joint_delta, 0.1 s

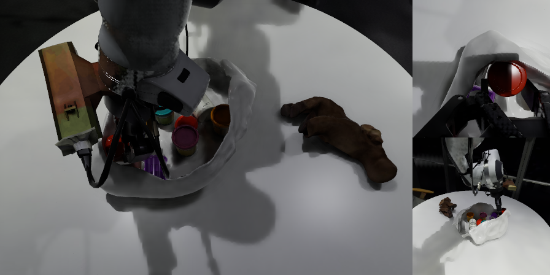R joints -7 64 7 -65 -31 133 -98, 784 -84 101, 12 -28 -95, -92 -40 0, 42. Camera 1008 52 563, -46 0 -89, -1 100 0

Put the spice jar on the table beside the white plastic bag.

R502486499485498500504460
